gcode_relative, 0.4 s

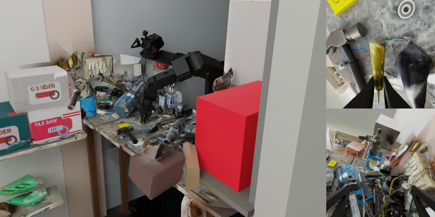R 341 -299 392, 93 1 -36, 12 -95 30, 99. L 572 160 77, 21 -11 -97, -91 33 -23, 14. Camera 1378 1548 740, -53 -78 -34, -83 56 0

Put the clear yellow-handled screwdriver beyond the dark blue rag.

T1 G91 G1 X0.0 Y0.0 Z0.0 A0.0 B0.0 C0.0 S99.2
T2 G91 G1 X26.5 Y17.2 Z-42.5 A-0.3 B-0.2 C8.0 S0.0
